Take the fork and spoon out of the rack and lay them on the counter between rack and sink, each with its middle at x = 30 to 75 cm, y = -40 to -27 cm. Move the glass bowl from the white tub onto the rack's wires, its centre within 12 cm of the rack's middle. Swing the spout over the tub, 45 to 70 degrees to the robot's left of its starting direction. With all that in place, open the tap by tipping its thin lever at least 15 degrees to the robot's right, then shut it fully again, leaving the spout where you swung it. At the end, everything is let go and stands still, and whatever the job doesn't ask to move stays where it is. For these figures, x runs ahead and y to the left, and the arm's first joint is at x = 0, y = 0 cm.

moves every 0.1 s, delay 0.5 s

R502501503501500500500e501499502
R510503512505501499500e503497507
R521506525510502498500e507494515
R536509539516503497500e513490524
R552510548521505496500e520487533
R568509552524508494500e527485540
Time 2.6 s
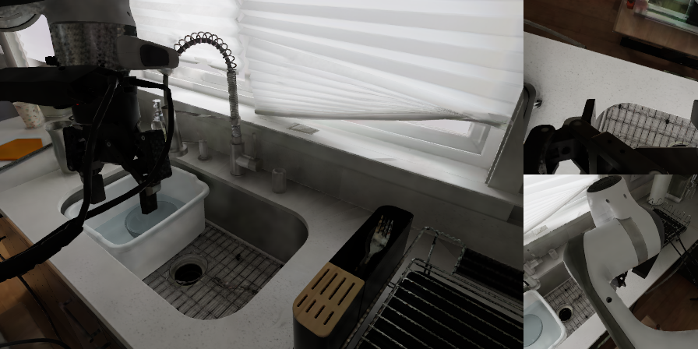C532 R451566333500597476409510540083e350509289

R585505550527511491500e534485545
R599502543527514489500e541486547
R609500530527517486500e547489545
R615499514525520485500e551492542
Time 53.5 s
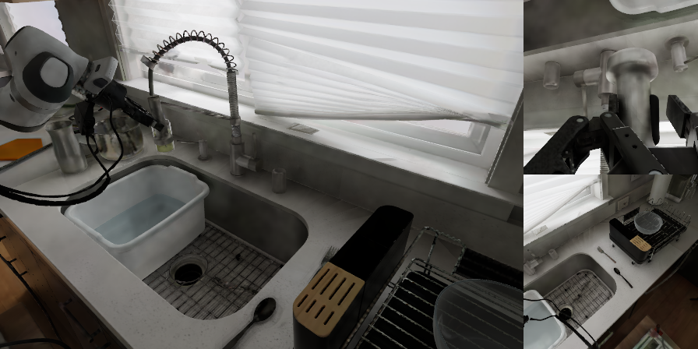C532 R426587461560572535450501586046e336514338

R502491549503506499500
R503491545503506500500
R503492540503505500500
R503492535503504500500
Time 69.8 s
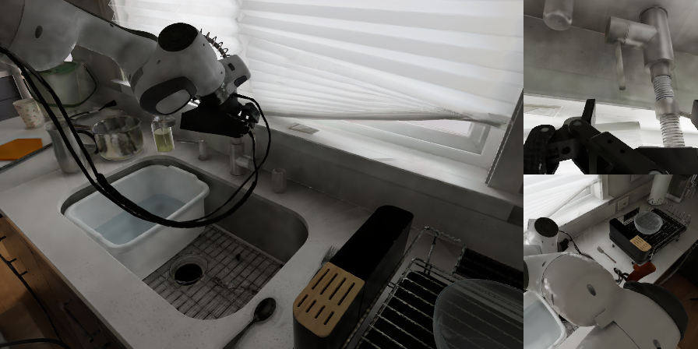C532 R482588457524575562407499538083e391509336

R504499507
R502501506
R501502504
R501502501
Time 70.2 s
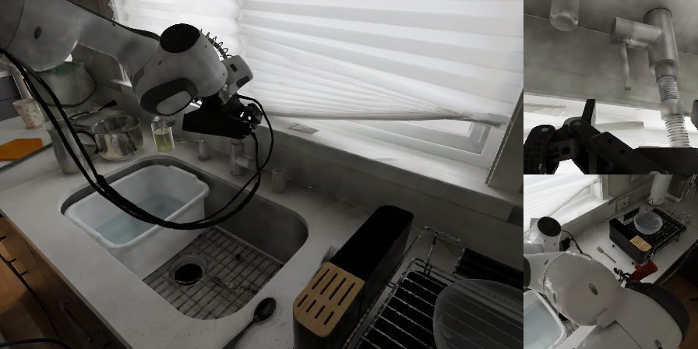C532 R484587455525574563407499537083e392509335

hold
hold
hold
hold
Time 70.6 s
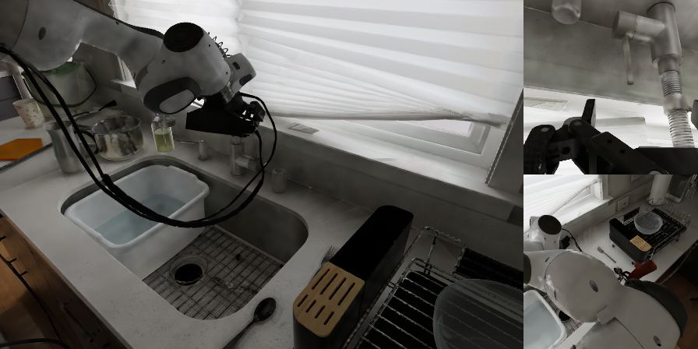C532 R485587457524573563407499536083e393509336

hold
hold
hold
hold
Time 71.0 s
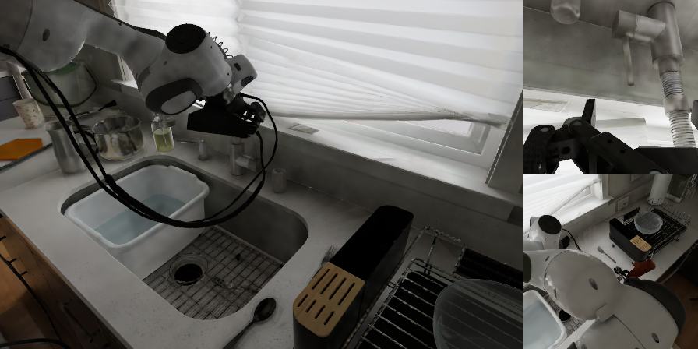C532 R486587457524573563407499536083e393509336

hold
hold
hold
hold
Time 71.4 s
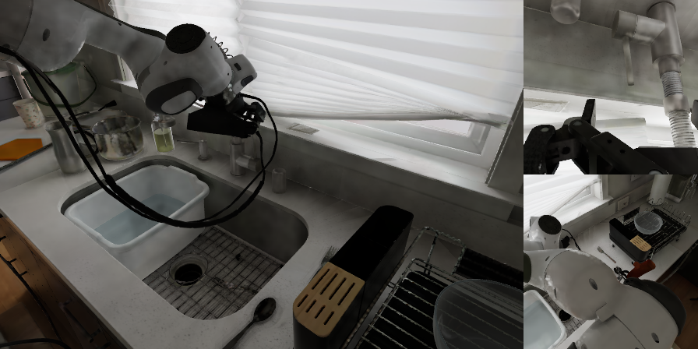C532 R486587457524573563407499536083e393509336

hold
hold
hold
hold
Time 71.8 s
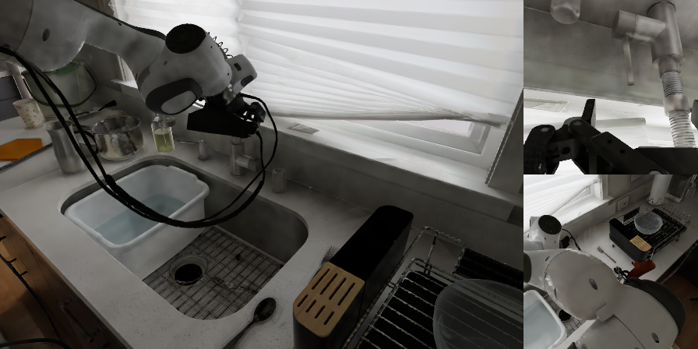C532 R486587457524573563407499536083e393509336

hold
hold
hold
hold
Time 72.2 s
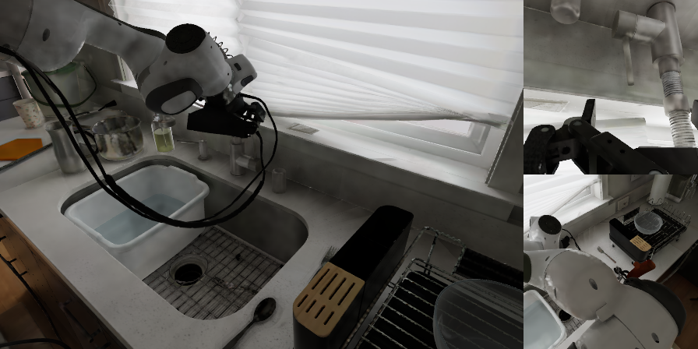C532 R486587457524573563407499536083e393509336

done
